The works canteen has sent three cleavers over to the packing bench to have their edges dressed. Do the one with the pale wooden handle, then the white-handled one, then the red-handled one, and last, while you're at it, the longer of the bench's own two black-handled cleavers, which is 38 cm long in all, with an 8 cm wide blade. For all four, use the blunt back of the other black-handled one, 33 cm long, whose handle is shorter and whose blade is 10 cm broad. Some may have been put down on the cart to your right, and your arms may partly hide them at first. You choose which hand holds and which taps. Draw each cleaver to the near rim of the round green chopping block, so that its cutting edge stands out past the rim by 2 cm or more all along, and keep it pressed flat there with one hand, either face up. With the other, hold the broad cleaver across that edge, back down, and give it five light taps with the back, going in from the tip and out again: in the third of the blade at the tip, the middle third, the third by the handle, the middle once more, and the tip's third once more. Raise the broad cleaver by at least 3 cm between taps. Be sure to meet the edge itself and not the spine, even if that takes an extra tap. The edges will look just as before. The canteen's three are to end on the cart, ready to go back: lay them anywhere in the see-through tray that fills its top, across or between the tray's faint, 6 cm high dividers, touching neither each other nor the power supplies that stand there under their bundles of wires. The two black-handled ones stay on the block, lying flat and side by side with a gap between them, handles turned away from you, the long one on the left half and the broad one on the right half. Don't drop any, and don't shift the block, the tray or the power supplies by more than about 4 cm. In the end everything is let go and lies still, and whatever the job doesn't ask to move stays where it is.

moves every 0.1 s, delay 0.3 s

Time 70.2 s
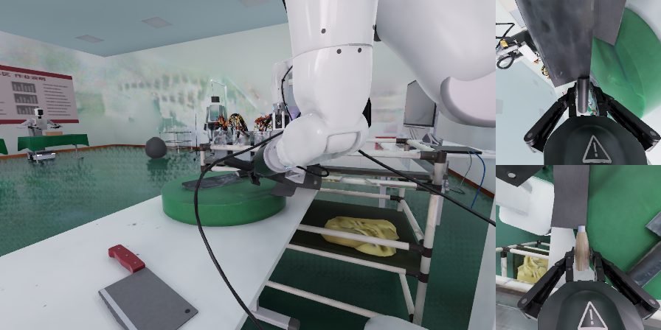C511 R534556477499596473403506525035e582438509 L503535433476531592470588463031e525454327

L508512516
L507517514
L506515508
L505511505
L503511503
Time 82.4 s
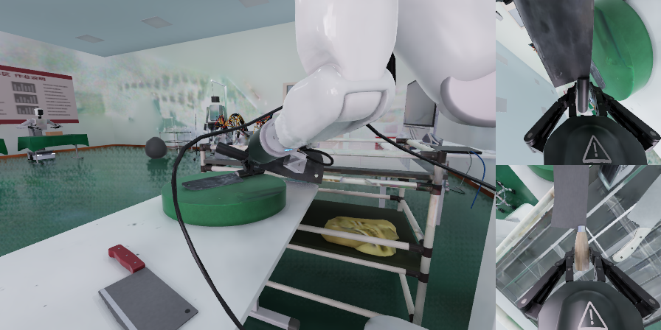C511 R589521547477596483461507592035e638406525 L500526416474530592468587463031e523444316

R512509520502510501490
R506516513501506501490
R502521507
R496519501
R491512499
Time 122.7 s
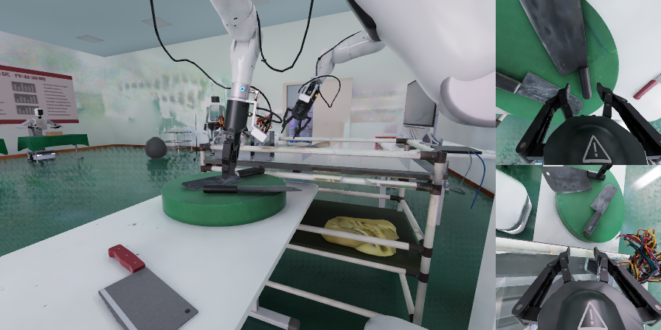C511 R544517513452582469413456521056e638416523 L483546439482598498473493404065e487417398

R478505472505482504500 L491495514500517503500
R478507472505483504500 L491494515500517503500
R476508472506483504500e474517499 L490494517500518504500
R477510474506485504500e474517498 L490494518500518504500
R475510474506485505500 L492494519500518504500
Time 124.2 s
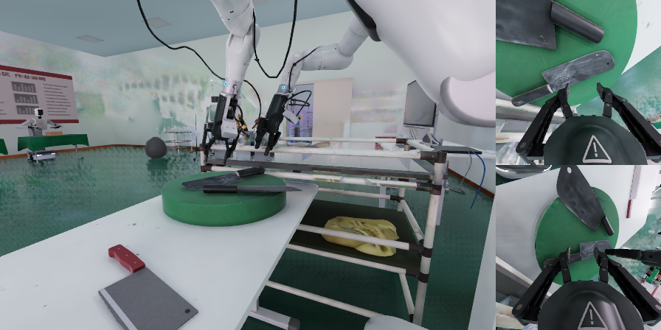C511 R511531475463584462442446439056e601433519 L468537464471593523407477472065e485414396

R479508470506487506500 L490493515500517504500
R479506470506487507500 L489492516501517504500
R480505469506487507500 L489493516501517504500
R481505468506487507500 L489494515501517505500
R483503469506487507500 L490493515501515504500e498502494
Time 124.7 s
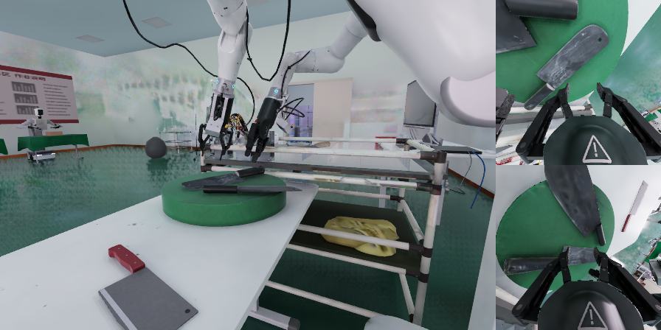C511 R500535462462585463463449422056e590437513 L464534472473591533405471504065e484413392

R486501473505490506500 L492495512500512503500e499503495
R489501479504492505500 L494497509501509502500
R494501487502495503500 L498499505501505501500
R496500489501496502500 L498499504500504501500
R495500490502496502500 L498499504500505501500
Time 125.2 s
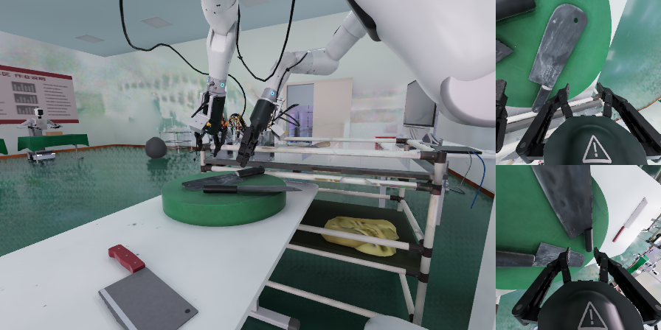C511 R492537450459584464485455412056e583440507 L459531479477588541412463529065e483412390

R495501489502496502500 L497498506500505501500
R495500490501497502500 L497497506500504501500
R496500492501497502500 L497497505501503501500
R497501493501497502500 L499497505501504501500e500504498
R497501492501497502500 L497498503500504501500
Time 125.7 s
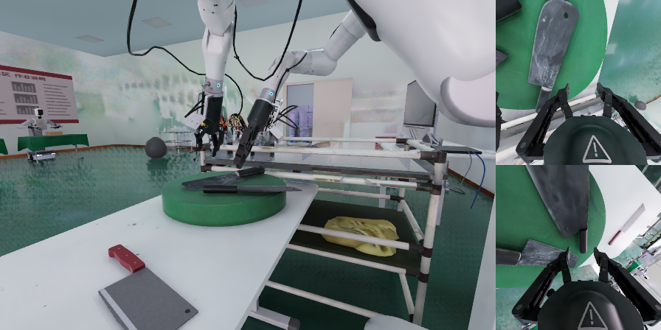C511 R490537445459584464492457410056e580441505 L458531480478588542415462536065e483412390

R497501493501497501500 L498500502500503501500
R498500495 L499500502
R499499497
hold
hold
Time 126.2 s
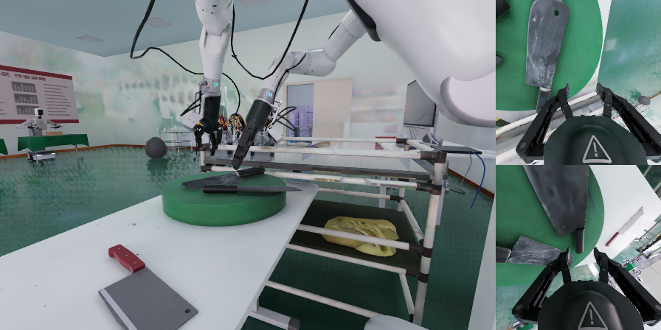C511 R488538442459584464497459409056e579442503 L457530482479587544418460541065e483413390

hold
R500503498
R499506498
R499507497
R499507497500501501500
R499507497
R500508497
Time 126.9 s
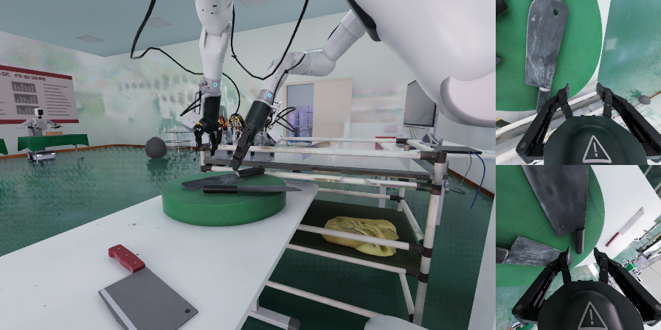C511 R488539442459584464497459409056e578443502 L457530483479587544418460541065e483413390

R498507498
R498505498
R498505498
R498506497e497499499
R499507497e497499499
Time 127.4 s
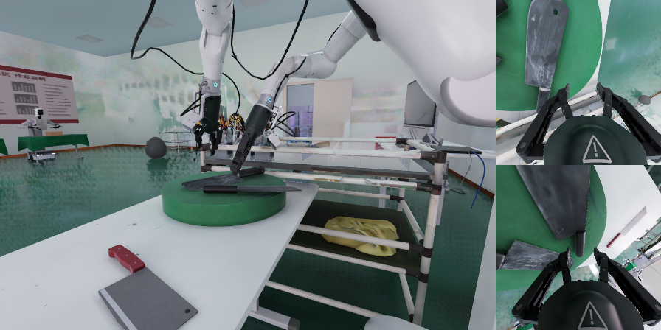C511 R487543441458583464496459409056e578445501 L457530483479587544418460541065e483413390

R498506497
R497506497
R499507496
R499507497
R499504497
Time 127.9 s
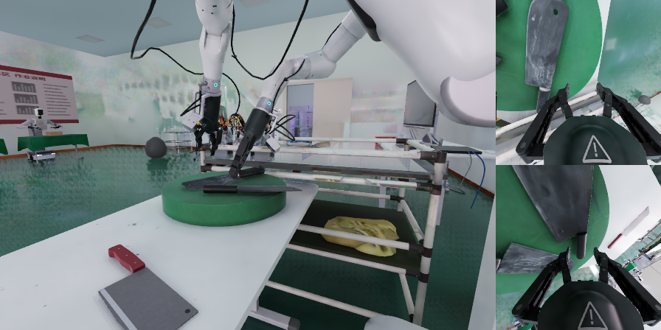C511 R486546440458583464496459409056e577445499 L457530483479587544418460541065e483413390

R499504496
R499506496
R499507496
R499507496
R498506495
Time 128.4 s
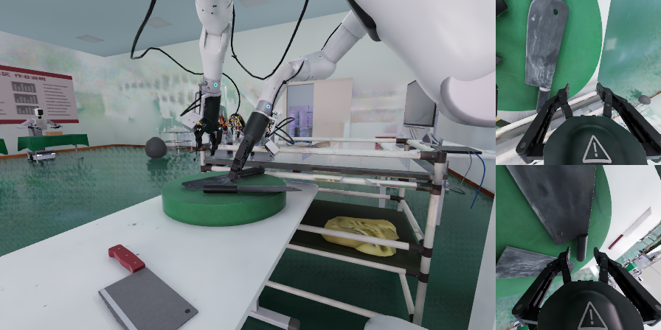C511 R485549439458583465496459409056e576446497 L457530483479587544418460541065e483413390

R499507495
R499506495
R500504497
R499503497500500500482
R499503497500500500482e496497500
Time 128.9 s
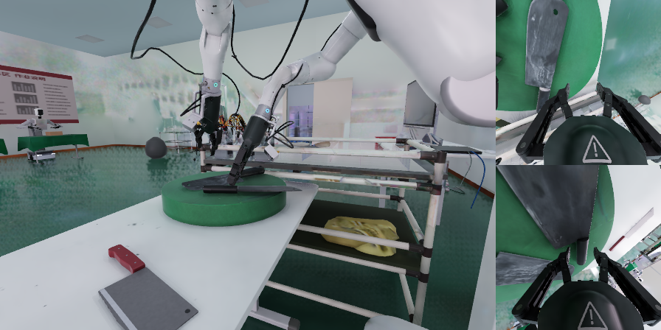C511 R485552438458583465496459409056e576447495 L457530483479587544418460541065e483413390

R499504496500500500488e496498500
R497503498
R497503498
R499503497
R501504497
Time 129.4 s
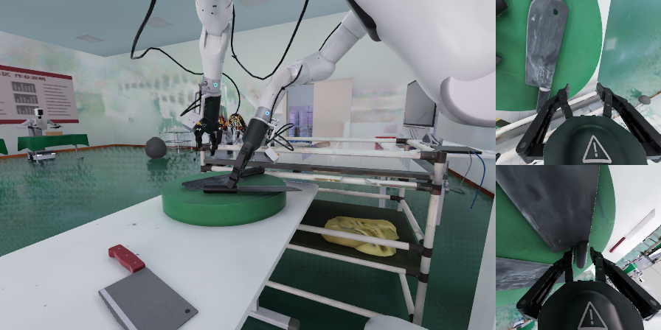C511 R484554437458584465496460409039e574447494 L457530483479587544418460541065e483413390

R501504498
R500500500
R500500500
hold
hold
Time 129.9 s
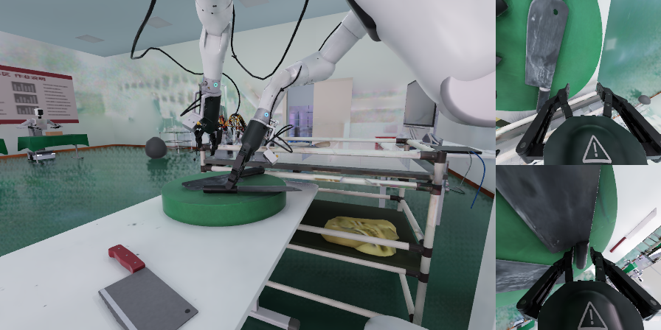C511 R483555436457583465496459409039e574448493 L457530483479587544418460541065e483413390

R501500500500500500462
R501500500500500500462
R500500500500500500471
R499500500500500500470
R499500500500500500470
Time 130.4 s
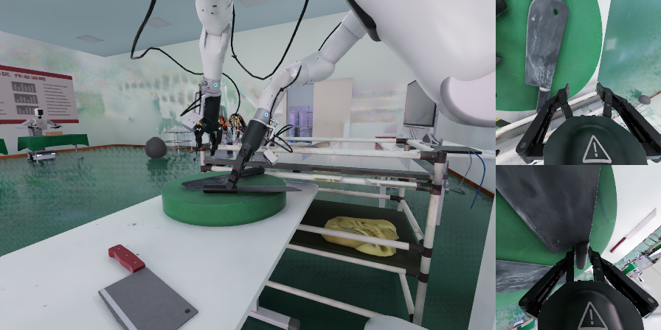C511 R484555436458583465496459409031e574448493 L457530483479587544418460541065e483413390

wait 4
R501495500
R501490500
R502486499493503500490
R502484499486506500490
R506489499482510497490
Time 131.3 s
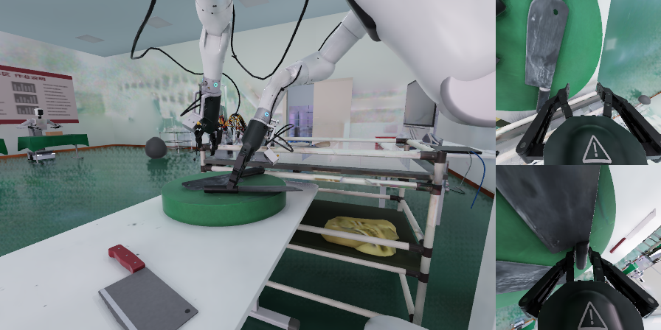C511 R485554436459584465496459409031e575448494 L457530483479587544418460541065e483413390

R508492499482511496490
R509489496483511494490
R509486496484511492490
R509480495486512492490
R511477494487512491490
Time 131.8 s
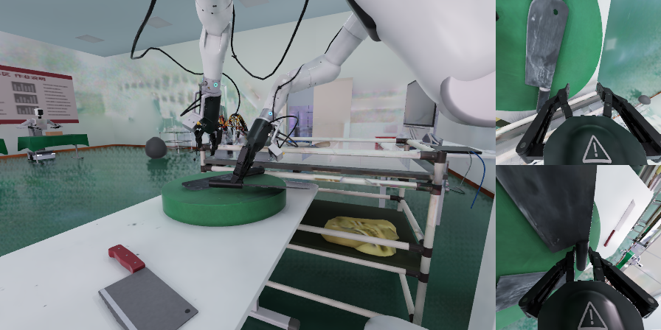C511 R490550435458575449481438424031e582449499 L457530483479587544418460541065e483413390

R513479494489511491490
R512481496491512490490 Le501506498
R512486496492511490490 Le501506498
R512490496493511490490 L498501498
R513492495493512489490 L498500498
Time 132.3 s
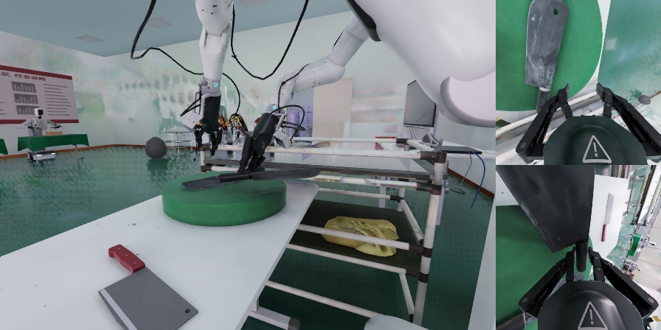C511 R497541432459571442453429447031e588448503 L458530483480587544418460541065e483413390

R512490494493512489490
R511490495492512489490
R511490494492511490490
R513490493492511489490e505493508
R513490492492511489490e505493508
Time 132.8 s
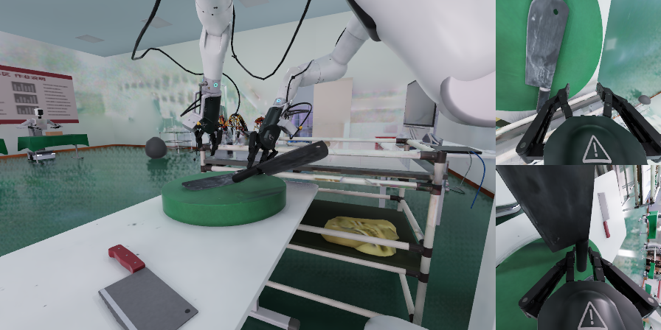C511 R505538429462572441428437470031e592445508 L457530483479587544418460541065e483414389

R511489493491511490490
R510488493490511490490
R512488492489511489490
R511488491488511490490
R511489491488511490490
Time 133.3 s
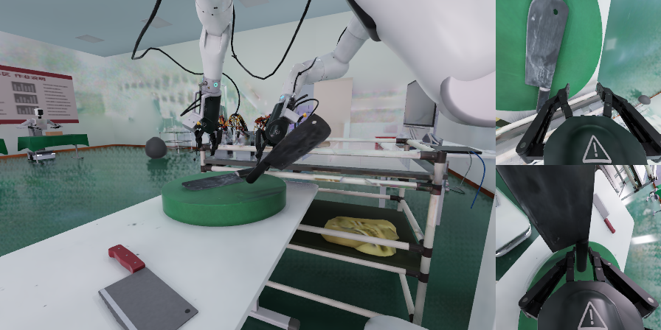C511 R513534426465570438412452496031e596444510 L457530483479587544418460541065e483414389

R512490491488511490490 Le501505498
R511490491488511490490 Le501506498
R511491491488511489490
R512493490488511489490
R512495490488511489490
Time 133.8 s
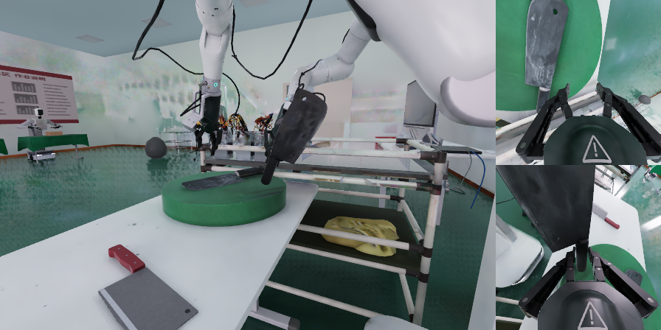C511 R520531422466564432406472521031e602445511 L457530483479587544418460541065e483415389

R513497491488511489490
R512498491488512489490
R512499491489512488490
R513500491489511488490
R513500490489511488490
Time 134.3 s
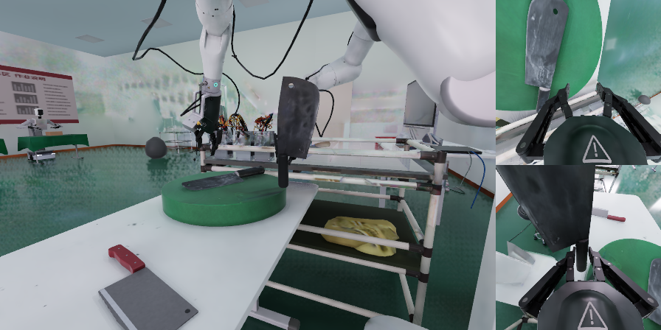C511 R528531417464557426410499543031e610448510 L457530483479587544418460541065e483416389

R515501489489512487490
R514502489490512488490 L509502499500503500500
R514502489490511488490 L519504499500506500500
R514501489490511488490 L524506500499508500500
R513501490490511488490 L523506500499508500500
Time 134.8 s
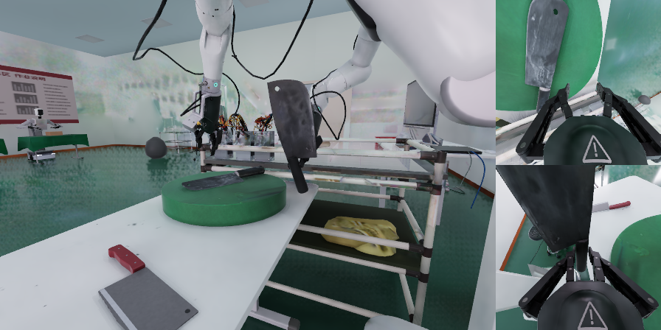C511 R536533413462553424423528558031e619450507 L458530483480587544419460542065e483416388

R513501489490511488490 L523505500500507500500e501508495
R512501489490511488490 L524505500500507500500e501509495
R512501490490511488490 L522506499500507500500
R512500490489511488490 L523505500500508500500
R513500490489511488490 L523505500500508500500
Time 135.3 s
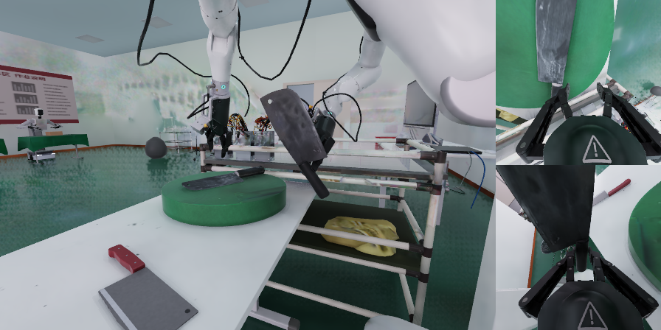C511 R545536407458549423445553564031e627452504 L471533482486588546425460553065e483418386

R513499489489511487490 L523505500500507500500
R513499488489510487490 L523505499500507500500
R512500489489510488490 L524505499500508501500
R512500489489510488490 L523505500500508501500
R512498487489510488490 L524506500499508500500
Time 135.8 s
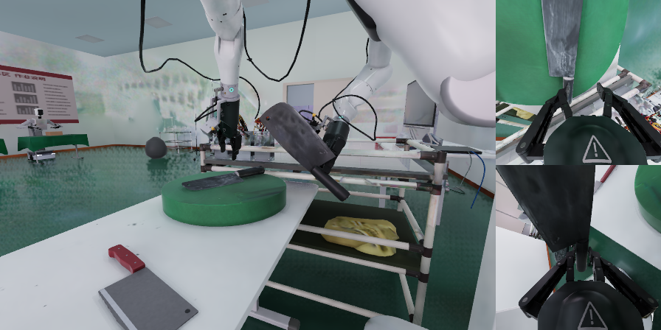C511 R552538402455546423472575561031e635454499 L482536482492588547433460563065e484420386

R512498487489510488490 L525505501499508500500
R511499488490510488490 L525504501500507500500
R506498492493507493490 L516503500500505500500e503507499
R505497492493506494490 L506502500
R505498492493507493490
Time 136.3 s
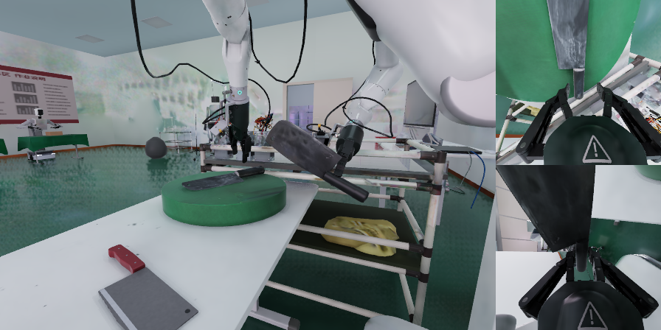C511 R560540398451544425502587549031e642455494 L494538482498588547443460572065e484422386

R507498490493506493490
R503497493495503496490
R500496495496503497490
R501495494495504497490
R504496492495504496490
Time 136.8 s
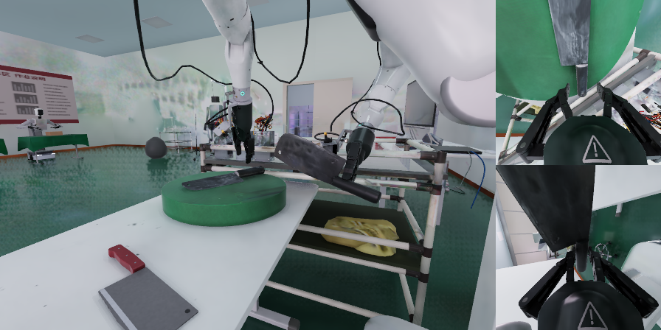C511 R564542395449543426517590541031e646455491 L495539482499588547445460573065e485423386

R504497492495504496490
R502496493495504496490
R501496495496503498490
R499495496e504501494
R498494497 Le501504497
